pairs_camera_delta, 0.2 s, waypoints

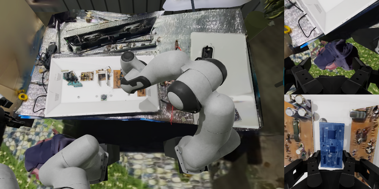R -79 -85 1120, -2 33 94, 100 -5 4, 45. L -593 115 745, -3 29 96, 87 48 -12, 85. Camera 1059, 0 -32 -95

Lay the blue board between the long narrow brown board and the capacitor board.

R: position x=-1 y=+2 z=+6 rotation rx=+0.2 ry=-0.1 rz=+0.0 grip=-40 | L: position x=+0 y=+0 z=+0
